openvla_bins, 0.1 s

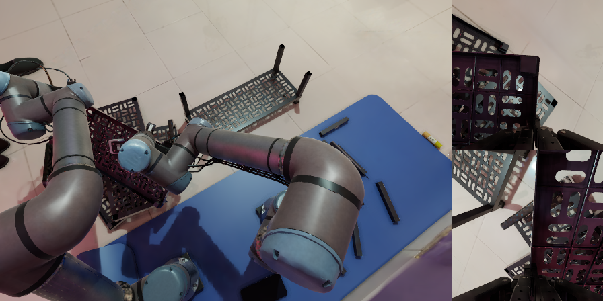R -291 -50 851, -23 -22 95, -43 90 10, 3. L -553 -183 912, 22 -2 97, 38 -92 -10, 3. Camera 1003, 0 -40 -92

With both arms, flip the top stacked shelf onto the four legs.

128 126 125 130 128 125 0 127 128 124 130 128 125 0
